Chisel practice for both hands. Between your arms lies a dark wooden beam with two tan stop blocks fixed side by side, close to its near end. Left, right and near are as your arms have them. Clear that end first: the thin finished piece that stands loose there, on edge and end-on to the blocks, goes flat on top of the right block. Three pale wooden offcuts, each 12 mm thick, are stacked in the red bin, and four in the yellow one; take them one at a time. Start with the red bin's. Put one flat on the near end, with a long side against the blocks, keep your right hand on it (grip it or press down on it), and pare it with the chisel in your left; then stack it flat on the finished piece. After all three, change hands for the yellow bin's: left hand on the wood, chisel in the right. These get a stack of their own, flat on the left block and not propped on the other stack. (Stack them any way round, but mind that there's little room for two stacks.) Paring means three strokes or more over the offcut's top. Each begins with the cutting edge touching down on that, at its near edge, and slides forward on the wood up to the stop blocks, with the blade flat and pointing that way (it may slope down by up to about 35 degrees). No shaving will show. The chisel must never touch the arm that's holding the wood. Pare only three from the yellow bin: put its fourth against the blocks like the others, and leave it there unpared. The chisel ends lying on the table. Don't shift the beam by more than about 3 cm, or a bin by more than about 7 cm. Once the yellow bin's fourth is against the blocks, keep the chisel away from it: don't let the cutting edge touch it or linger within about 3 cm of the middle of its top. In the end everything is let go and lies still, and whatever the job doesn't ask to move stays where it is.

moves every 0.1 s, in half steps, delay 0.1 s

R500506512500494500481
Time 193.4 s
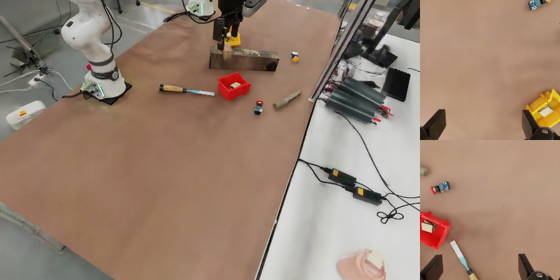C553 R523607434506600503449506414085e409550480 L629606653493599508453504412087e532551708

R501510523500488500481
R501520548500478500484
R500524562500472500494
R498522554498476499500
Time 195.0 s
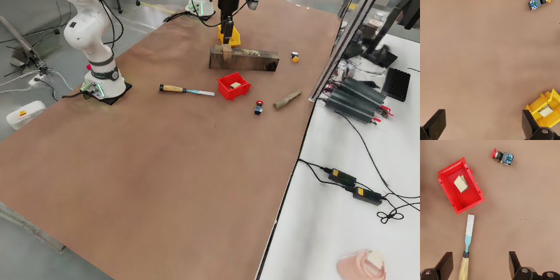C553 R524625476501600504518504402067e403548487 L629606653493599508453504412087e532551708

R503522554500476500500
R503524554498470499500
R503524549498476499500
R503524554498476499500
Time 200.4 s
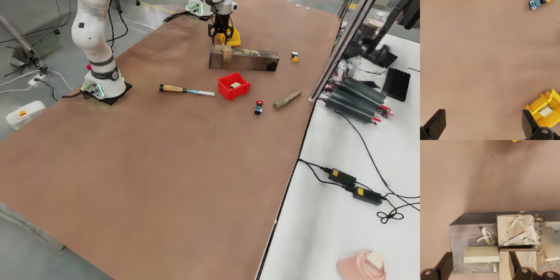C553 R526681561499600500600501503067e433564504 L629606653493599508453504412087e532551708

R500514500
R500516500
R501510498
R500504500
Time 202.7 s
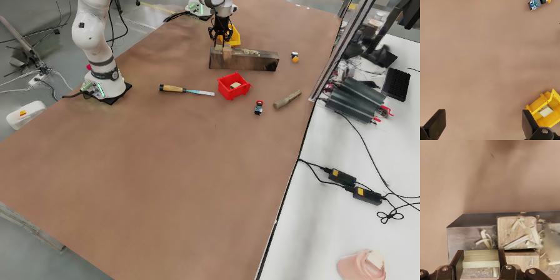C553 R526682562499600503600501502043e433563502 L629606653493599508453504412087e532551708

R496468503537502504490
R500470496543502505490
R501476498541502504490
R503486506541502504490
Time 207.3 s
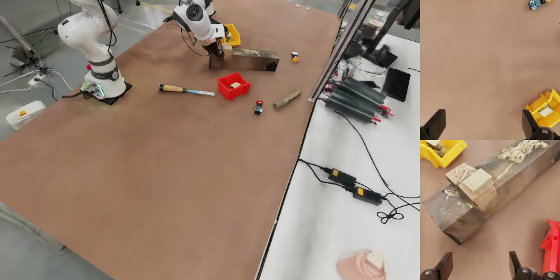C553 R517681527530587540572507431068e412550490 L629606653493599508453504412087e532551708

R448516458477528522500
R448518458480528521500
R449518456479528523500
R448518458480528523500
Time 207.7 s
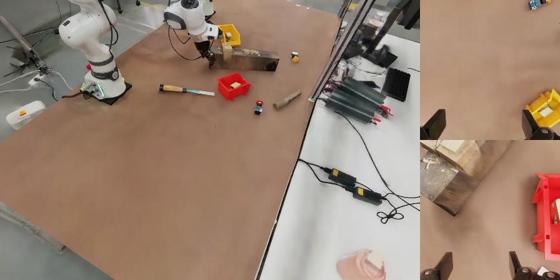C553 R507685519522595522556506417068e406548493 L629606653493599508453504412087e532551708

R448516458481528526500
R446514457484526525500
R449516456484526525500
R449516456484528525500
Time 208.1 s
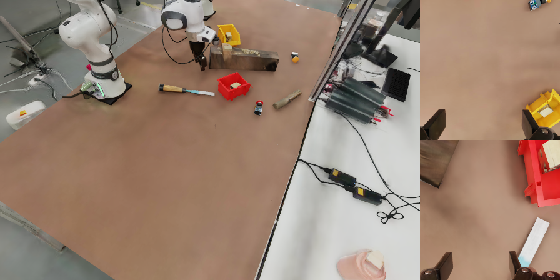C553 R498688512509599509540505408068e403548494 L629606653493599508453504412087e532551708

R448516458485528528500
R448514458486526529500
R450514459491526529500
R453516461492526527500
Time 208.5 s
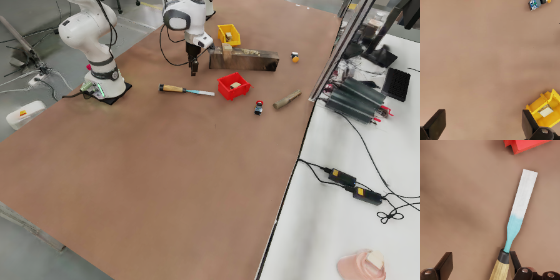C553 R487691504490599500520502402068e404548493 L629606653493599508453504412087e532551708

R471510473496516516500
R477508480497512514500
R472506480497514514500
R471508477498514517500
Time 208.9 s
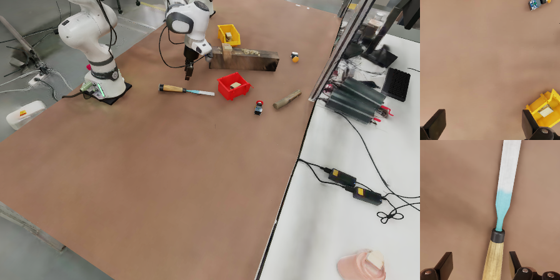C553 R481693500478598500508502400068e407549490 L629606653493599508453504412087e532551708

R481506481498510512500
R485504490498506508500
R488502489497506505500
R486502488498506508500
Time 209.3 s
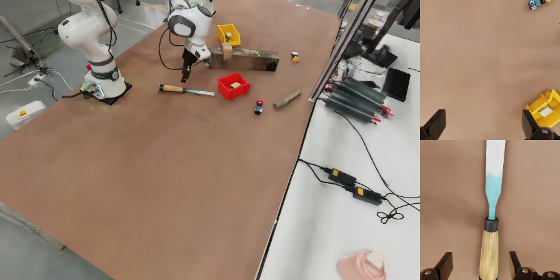C553 R478694497472596500502501400068e409549488 L629606653493599508453504412087e532551708

R484504487498506508500
R488504489500506509500
R486502488498506508500
R490500490499506506500
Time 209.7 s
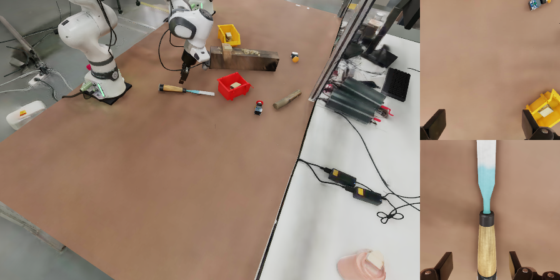C553 R476695495467594501498501400068e410550487 L629606653493599508453504412087e532551708

R494500494
R495500497
R495500497
R496500498
R496500498
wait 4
R495514502
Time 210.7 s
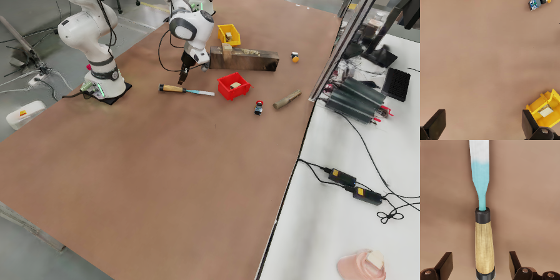C553 R475696495466594502496500400068e412550486 L629606653493599508453504412087e532551708

R490528501
R488548500
R492552498
R494546499
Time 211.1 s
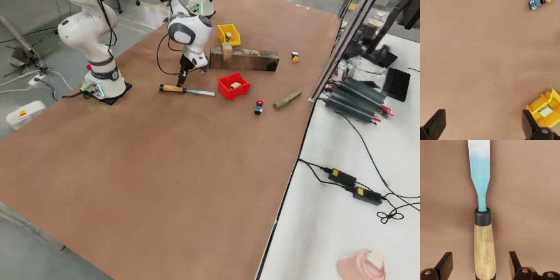C553 R472703495466594502496501400068e415552484 L629606653493599508453504412087e532551708

R497536501
R497526501
R498522499
R499514497
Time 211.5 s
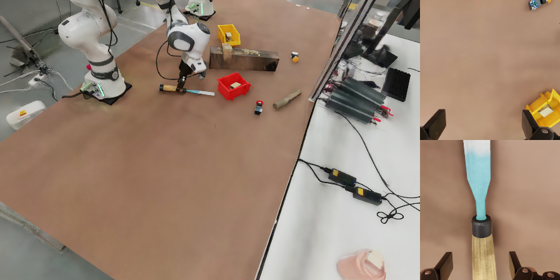C553 R471709495466594502496501400068e420554481 L629606653493599508453504412087e532551708

R501512498
R502512501
R502516501
R503518499
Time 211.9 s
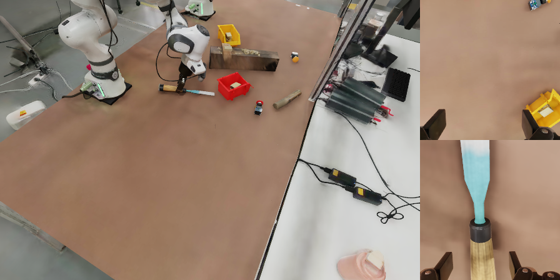C553 R471712495466594502496501400068e422555480 L629606653493599508453504412087e532551708

R503518499
R503510499
R503504499
hold
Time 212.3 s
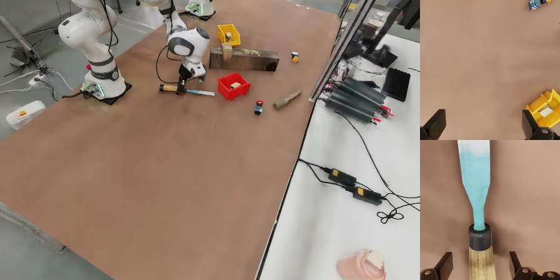C553 R471713495466594502496501400068e424556479 L629606653493599508453504412087e532551708

hold
hold
hold
R500500500500500500460
R500500500500500500460
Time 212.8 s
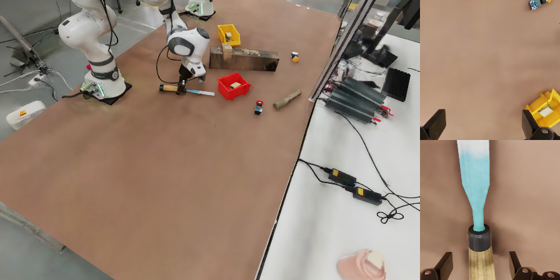C553 R471713495466594502496500400065e424556479 L629606653493599508453504412087e532551708

R500500500500500500460
R500500500500500500460
R500500500500500500460
R500500500500500500465
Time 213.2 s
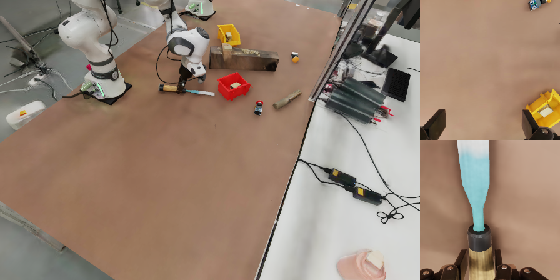C553 R471713495466594502496500400029e424556479 L629606653493599508453504412087e532551708

R500500500500500500470
R500500500500500500470
R500500500500500500470
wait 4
R493486501
R486472501
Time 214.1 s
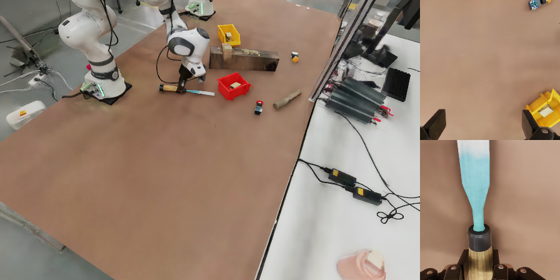C553 R471713495466594502496500400029e421555481 L629606653493599508453504412087e532551708

R467448527500504500490
R457436554500506500490
R462458573500506500490
R478486574500508500490
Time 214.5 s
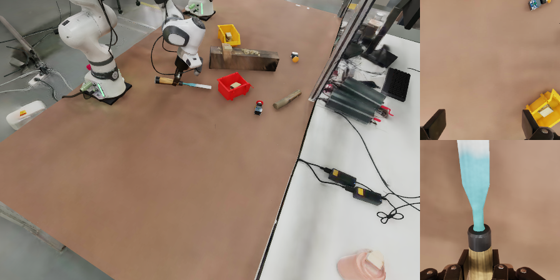C553 R465702504467594501493499400029e413551487 L629606653493599508453504412087e532551708

R488506571502510501490
R496504541502506501490
R496496545502504501490
R492498557502506501490
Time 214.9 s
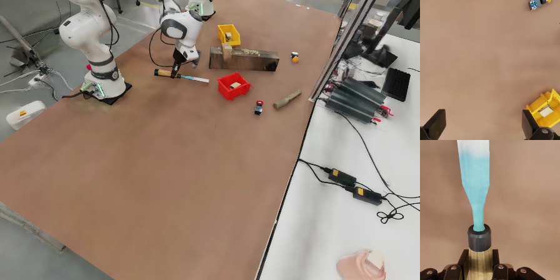C553 R463703516466594504488500401029e411550492 L629606653493599508453504412087e532551708

R486498579502508501490
R491500550
R495500543500506500490
R495500552500508500490
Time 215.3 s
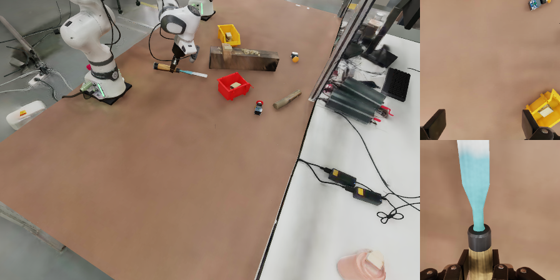C553 R461703525467594505484500401029e411550494 L629606653493599508453504412087e532551708

R488500580500508500490
R490498552
R495500543502506501490
R495500552502508501490
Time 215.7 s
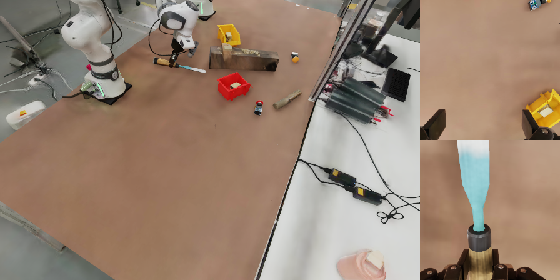C553 R459703538467594507479500402029e413551496 L629606653493599508453504412087e532551708

R488500580502508501490
R490498552
R494500545502506501490
R495502552502508501490
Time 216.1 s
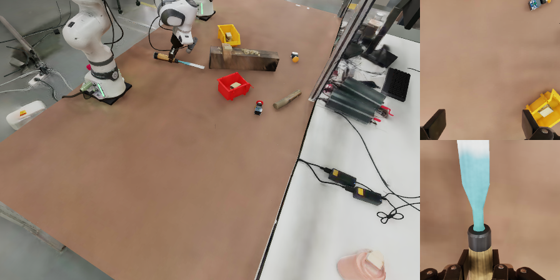C553 R457703548467594508475500403029e415552497 L629606653493599508453504412087e532551708

R488500580500508500490
R490498552
R495498543500504500490
R495500552502508501490
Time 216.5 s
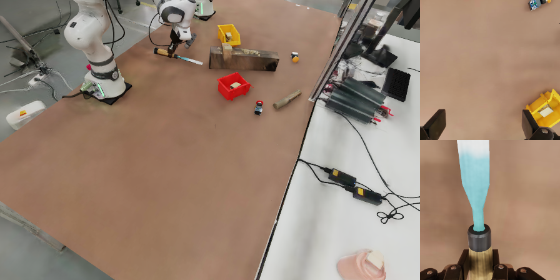C553 R455703559468594509471500404029e418554499 L629606653493599508453504412087e532551708

R489500578502508501490
R491500550
R501510535500504500490
R507520533500506500490
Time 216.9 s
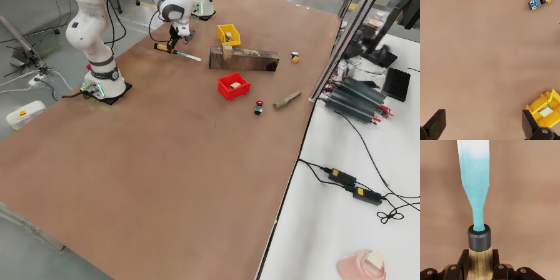C553 R454703570468594511467500406029e422556502 L629606653493599508453504412087e532551708

R502524551500506500490
R500516541
R506506519
R506512506
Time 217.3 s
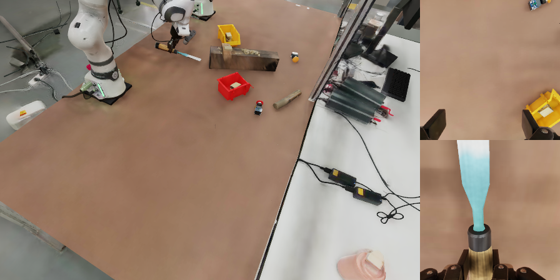C553 R454707578469594512464500407029e428559504 L629606653493599508453504412087e532551708

R504518500
R504520500
R506516501
R504514500
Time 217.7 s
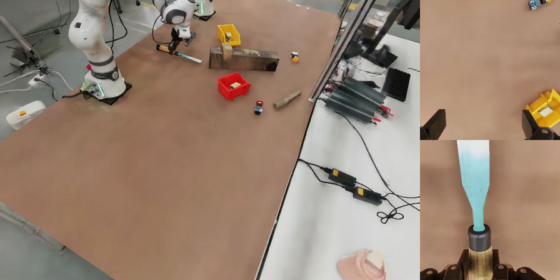C553 R455710578468594512464500407029e430561504 L629606653493599508453504412087e532551708

R504514502
R504510502
R503506504
R501506503
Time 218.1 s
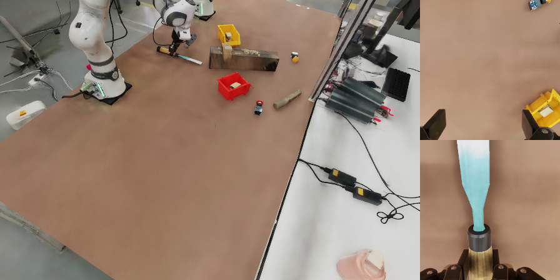C553 R455712578468594512464500407029e432563505 L629606653493599508453504412087e532551708

R501504503
hold
hold
hold
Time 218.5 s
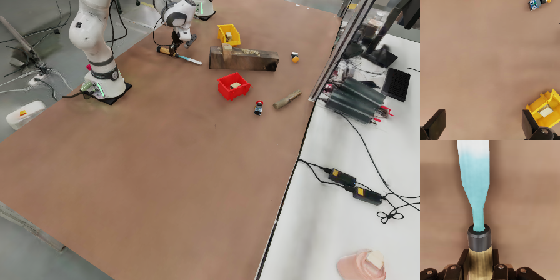C553 R455713578468594512464500407029e432563505 L629606653493599508453504412087e532551708

hold
hold
R499498502500502500538 L491508488500500500475
R499496502500502500538 L482514474500500500475
R500494500502500501538 L469526456498498499478
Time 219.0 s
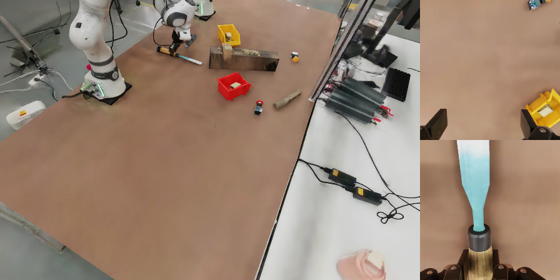C553 R455712578469594512464500407042e432563505 L627608650492599508453504412070e531550708

R499492497502500501530 L463528450498498499488
R499492497500500500520 L459532450498498499500
R498494499500500500511 L473520467
R498480499 L474522465
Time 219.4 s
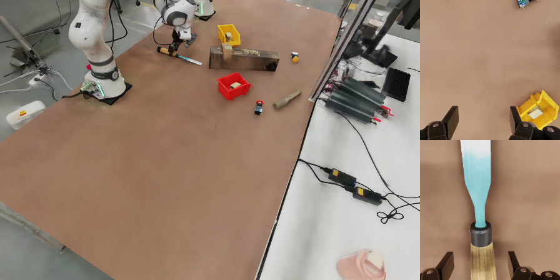C553 R455711578468594513464500407068e430561504 L620614641493599507454503411062e528550707

R499466497 L469524460498498499500
R500454496 L457534445497498496500
R496470495 L471522461
R511472481498502499500 L474520468
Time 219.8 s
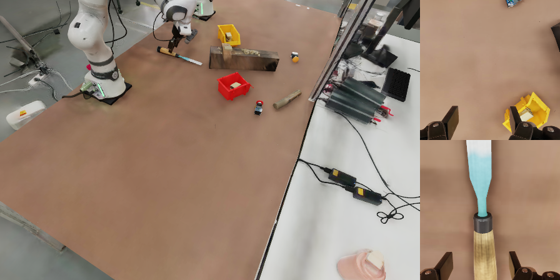C553 R456704578469594512464500407067e425557502 L614619632494600506455503411062e527549706

R527466467499504497500 L471522461500496500500
R536450458499506497500 L460534444
R519466474 L474526461
R522486469499502497500 L479522468498498499500
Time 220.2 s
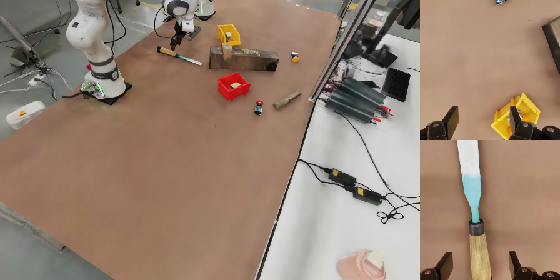C553 R462696571470595512461500408067e420554501 L607624623494600506456503410062e526550704

R536496458498504495500 L472524460
R552492442498506495500 L458532443498498499500
R533494461499504497500 L473524462
R530494466497504496500 L481520469
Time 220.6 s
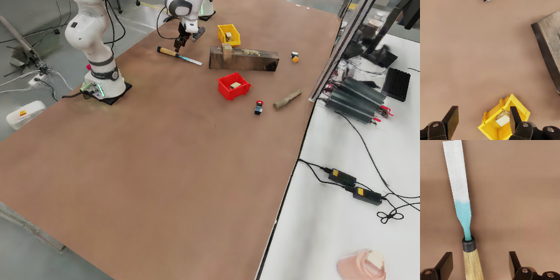C553 R470695562474596512458500409067e417553498 L601629614494600505457502410062e526550702

R539492458498506495500 L471524461498498499500
R551490444497506494500 L456534442
R534496459 L471526461499498497500
R532494467497504496500 L478522470
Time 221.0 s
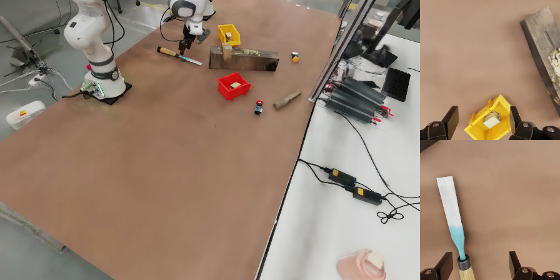C553 R478693554477597512455500411067e416552497 L594634606495600505458502409062e526551699

R539492462497506496500 L469524465497498496500
R552490442498506495500 L453534449
R534496459 L471526466
R532496467497504496500 L475522470499498497500
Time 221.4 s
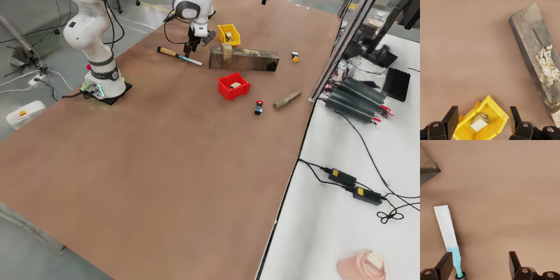C553 R486691545480597512451501413067e417552495 L587640598496600504459502409062e525552697

R538494464496506495500 L466524466497498496500
R554492447497508494500 L448534453497498496500
R534498462 L467526468
R535498469497504496500 L475522475497498496500
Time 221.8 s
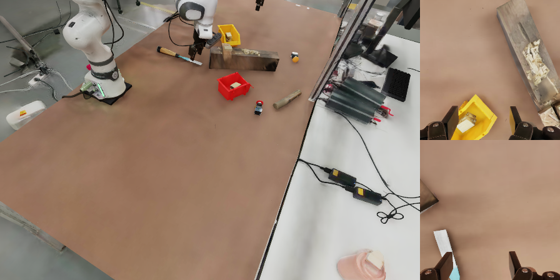C553 R495690536484598510447500415067e418553493 L579645590498600502460501408062e524552694

R544496465496506495500 L463524471498498495500
R559494450497508494500 L442534459497498494500
R537500466 L463524471
R537500470497504496500 L473522478497500496500
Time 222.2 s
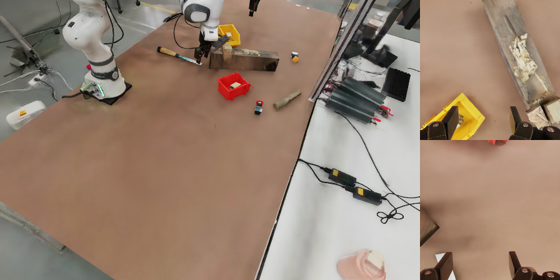C553 R504689529488599509444501417067e421554491 L570650584501600500461500408062e523553692

R546498466494508494500 L462524477498498495500
R562498454495510493500 L438534464498498492500
R541504470497506496500 L459526475498500495500
R539502474496506495500 L468522483497500494500
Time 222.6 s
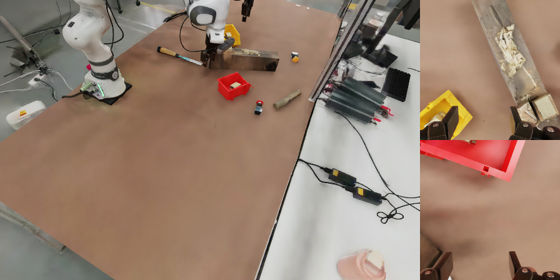C553 R514688521492599506439500421067e425556489 L560655579505600499461501408062e522553690

R549500470494508494500 L460524481497498494500
R565502460493510492500 L435534473496498491500
R545506472496506495500 L456522481498498495500
R542504477496506495500 L468520487497498494500
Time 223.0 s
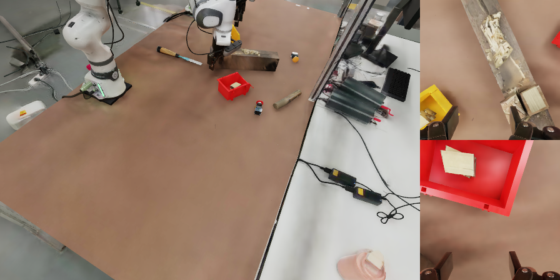C553 R524689515496600503435500424067e429559487 L550660575509600497462501407062e520554688

R550502475496510495500 L458524486497498494500
R567506461495510493500 L433534481496500491500
R544510474496506495500 L453524486497500494500
R543506480494506494500 L465518490495498493500
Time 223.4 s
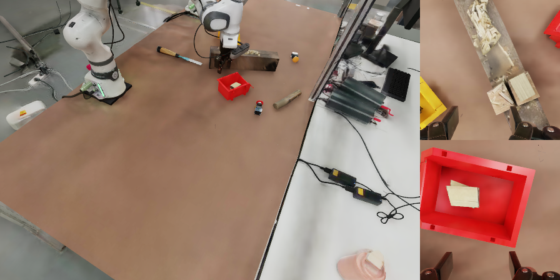C553 R534689509500600500431500428067e434562486 L540665572514599495463500407062e517554686

R553506479494510494500 L456522492496498491500
R570510468492510493500 L431530489497500489500
R548514474495506497500 L452522492497500494500
R533506486496504498500 L465518492495498493500
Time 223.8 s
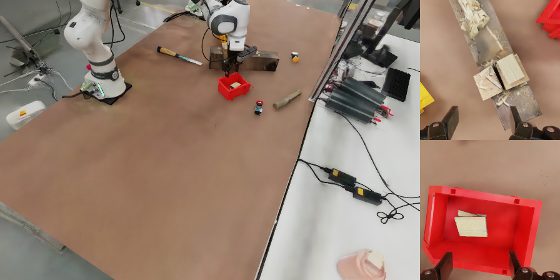C553 R545691504504600496426500432067e439567486 L529669570520598492463500407062e515555684

R529502489496506498500 L456522497496498491500
R538506480496506495500 L427528496495500488500
R528508486 L450520496498500492500
R511504497 L465518497496500491500
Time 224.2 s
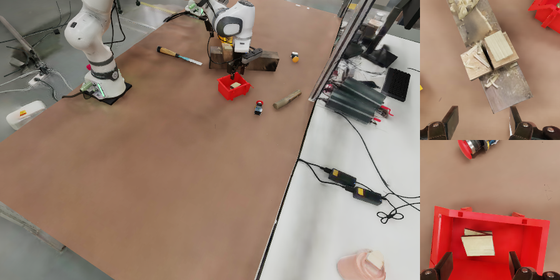C553 R551692501506600494424500435067e442570486 L518674569526596490463500407062e511556682

L457520499496498491500
L428528502495500488500
L451518503496500491500
L465514501496498491500
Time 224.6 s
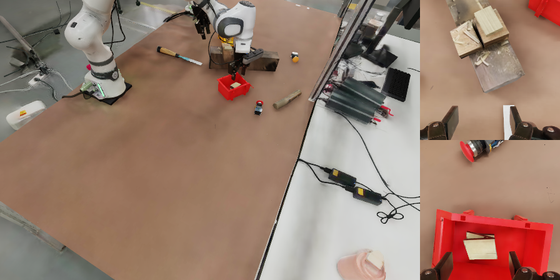C553 R551691501506600494424500435067e443570486 L507678570533594487464500407062e507557679

L456518506496498491500
L429526509496500486500
L451518507497500489500
L462512502496498491500
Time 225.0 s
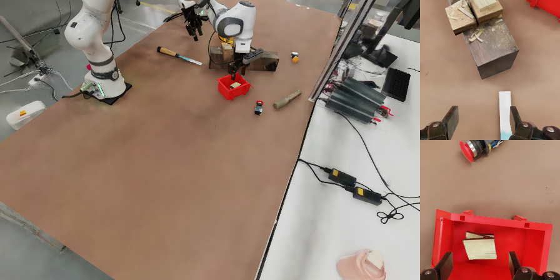C553 R551691501506600493424500435067e443570486 L495682572539591485463500407062e503558677

L457516504496498491500
L432524513494500485500
L450516509497500489500
L460512506496498491500
